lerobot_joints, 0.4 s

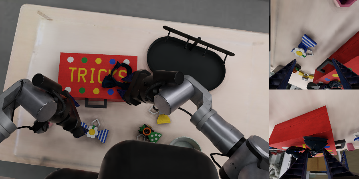R joints -39 -19 53 -72 -56 42 55, 356 85 83, 16 55 -82, -96 27 0, 39. L joints -8 50 -31 -106 59 68 -63, 225 204 82, -7 -29 -96, 83 51 -21, 96. Camera 137 10 1222, 18 2 -98, 14 -99 0
{"right_j1.pos": -38.9, "right_j2.pos": -19.1, "right_j3.pos": 52.9, "right_j4.pos": -72.4, "right_j5.pos": -55.5, "right_j6.pos": 41.5, "right_j7.pos": 55.3, "right_grip.pos": 38, "left_j1.pos": -7.7, "left_j2.pos": 50.4, "left_j3.pos": -30.7, "left_j4.pos": -106.1, "left_j5.pos": 59.4, "left_j6.pos": 68.3, "left_j7.pos": -63.2, "left_grip.pos": 93}

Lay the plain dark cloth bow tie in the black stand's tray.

{"right_j1.pos": -39.0, "right_j2.pos": -19.2, "right_j3.pos": 52.8, "right_j4.pos": -72.3, "right_j5.pos": -56.6, "right_j6.pos": 41.4, "right_j7.pos": 54.6, "right_grip.pos": 20, "left_j1.pos": -2.2, "left_j2.pos": 46.3, "left_j3.pos": -27.6, "left_j4.pos": -114.4, "left_j5.pos": 46.5, "left_j6.pos": 69.2, "left_j7.pos": -84.0, "left_grip.pos": 93}
